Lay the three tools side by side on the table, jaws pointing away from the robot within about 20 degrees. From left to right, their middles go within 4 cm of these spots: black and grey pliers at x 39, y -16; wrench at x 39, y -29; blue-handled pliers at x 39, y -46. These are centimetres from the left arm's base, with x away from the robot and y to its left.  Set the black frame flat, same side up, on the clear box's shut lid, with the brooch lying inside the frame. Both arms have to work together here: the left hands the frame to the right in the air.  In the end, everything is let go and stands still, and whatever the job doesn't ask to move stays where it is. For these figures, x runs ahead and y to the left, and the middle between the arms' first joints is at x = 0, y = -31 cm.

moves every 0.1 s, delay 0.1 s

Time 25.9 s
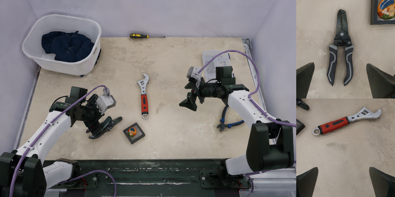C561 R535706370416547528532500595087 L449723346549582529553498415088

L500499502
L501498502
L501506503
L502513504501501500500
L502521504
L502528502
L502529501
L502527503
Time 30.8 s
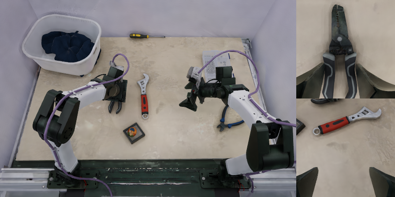C561 R535706369416547528532500595087 L461736383507585553599499489053

L496496512506494500490
L495496511505494501490
L495496510505495501490
L495496510505495501490
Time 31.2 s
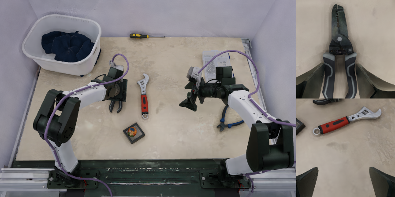C561 R535706369416547528532500595087 L461736385506584554600499491053

L495496509504496501490
L496496507503497501490
L497497504502498500490
L499497503
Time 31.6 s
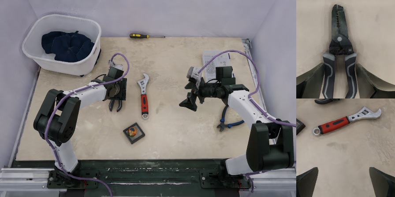C561 R535706369416547528532500595087 L460735386504583556600500493053

L500498502
hold
hold
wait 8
R506502499499506497500 L501499500500500500536
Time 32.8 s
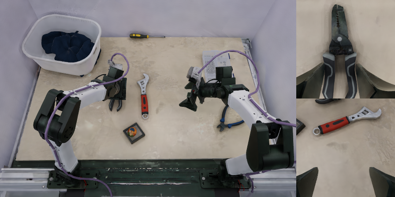C561 R535706369416547528532500595087 L460735386504582557600500494053

R513503498498513495500 L501498500500500500536
R527505495495528491500 L501498500500500500534
R539504496494542487500
R550503498492554485500 L500488499
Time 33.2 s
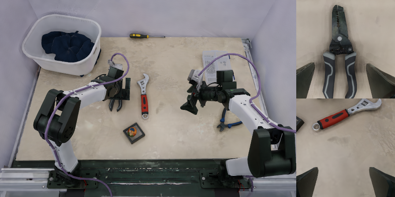C561 R541708365428555542552503586087 L460735386504582557600500494087

R558505500489562484500 L500478498
R561509500485565485500 L499457494
R564514495481568487500 L498438491
R567516490478570490500 L482432479504501500500
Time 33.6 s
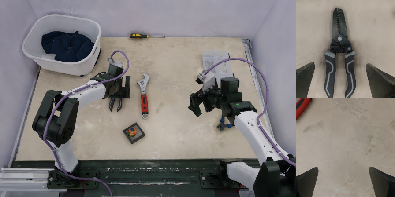C561 R554709364460567562585502552087 L460727387504582558600500494087

R568514487477571492500 L467438468506502500500
R567507487479570495500 L445461452508503501500
R566502489481570497500 L430482445509505503500
R566502487482569500500 L425497445510506503500
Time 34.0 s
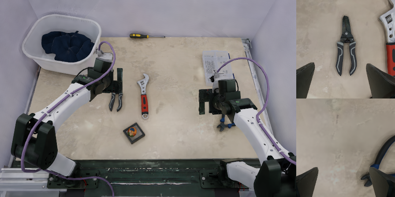C561 R569715359500584554600504494087 L448707377506573568600497494087

R564503484482568502500 L431497452513508502500
R554507485485559503500 L447493464514510501500
R545511486488550503500 L458493470513512501500
R529515490493533500500 L476498479508513501500
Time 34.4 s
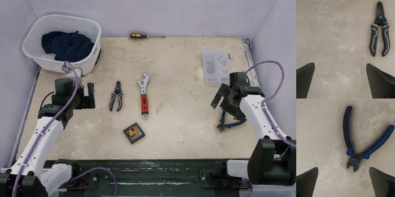C561 R586720354520594528577502436087 L423703362504561579600499495087

R518514496497520497500 L487504484505512501500
R512508501500511495500 L500509490501512500500
R510505501501507494500 L505512493499510500500
R510502502501505494500 L506511496498507500500
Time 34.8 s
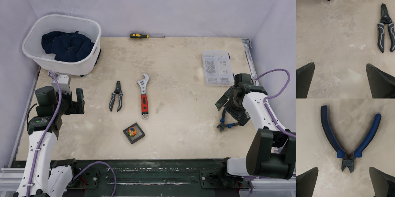C561 R587723353521595524570502429087 L420701360509557582599500490087

R511500502501504494500 L505511496497505500500
R511500502501504494500 L504511496497504500500
R511500502501504494500 L504511496497504500500
R509500502501503494500 L503511497497503500500
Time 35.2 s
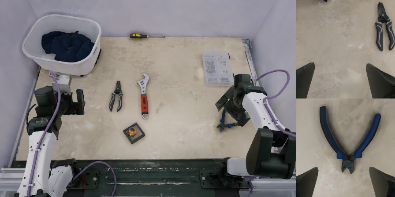C561 R588723353523594524569502427087 L421702360511557581599500486087

R507500501500502495500 L501508498
R505500500500502497500 L500505499
R502500500 L500502499
L499501499
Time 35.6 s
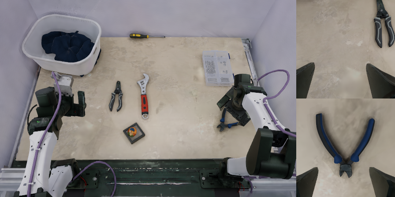C561 R590722353527593524567499426087 L422704359513559580599499484087

hold
hold
hold
hold
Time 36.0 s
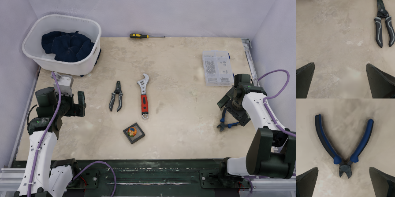C561 R590723353528593524567499425087 L422704359513559580599499485087

hold
R500507500
R500515500
R501523500
R501526501
R502524504
R502521506
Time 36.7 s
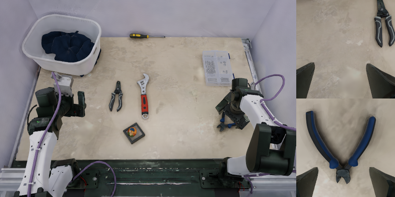C561 R590731351527594521567497425087 L422704359513559580599499485087

R502517507503500500500
R502515507503500500500
R502509506
R502504505
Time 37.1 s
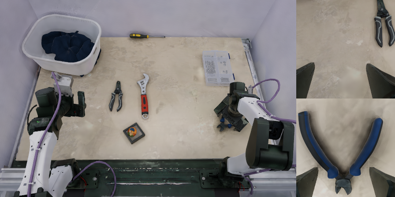C561 R590737352527594521567498425087 L422704359513559580599499485087

R502500504
R501499503
R501499502
hold
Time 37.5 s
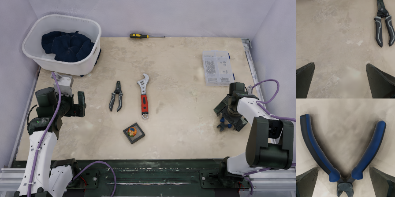C561 R590737353528593523567499425087 L422704359513559580599499485087

hold
hold
hold
R500500500500500501460
R500500500500500501460
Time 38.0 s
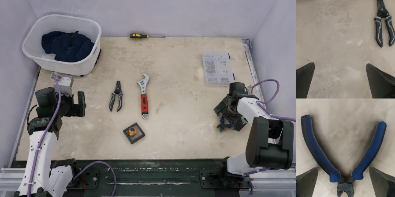C561 R590737353528593523567499425063 L422704359513559580599499485087

R500500500500500501460
R499500500500500501460
R499500499500500500460
R499500499500500500460
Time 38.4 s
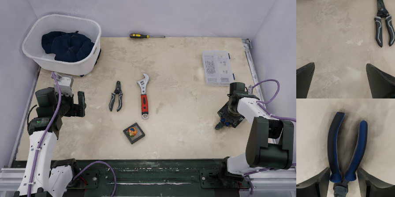C561 R590737353527593524566499425046 L422704359513559580599499485087

R499500499500500500460
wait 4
R500489499
R500479499
R498457502500502500490
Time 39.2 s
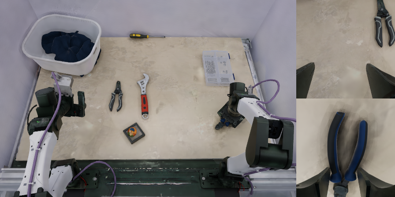C561 R590736352527594522567498425046 L422704359513559580599499485087

R496435509501505500490
R482441530503521499490
R467460541503535499490
R457494540499545499490
